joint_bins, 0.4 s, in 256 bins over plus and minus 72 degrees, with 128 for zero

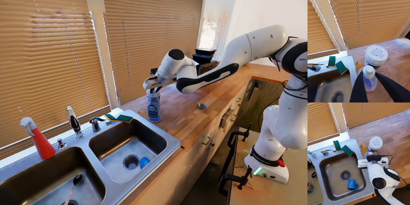R joints 13 2 -2 -113 -35 141 108, 678 81 492, 56 -28 -78, -45 -89 0, 33. Camera 250 736 855, 48 -73 -49, -84 -54 -1

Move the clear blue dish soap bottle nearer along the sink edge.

128 128 128 128 128 128 128 70
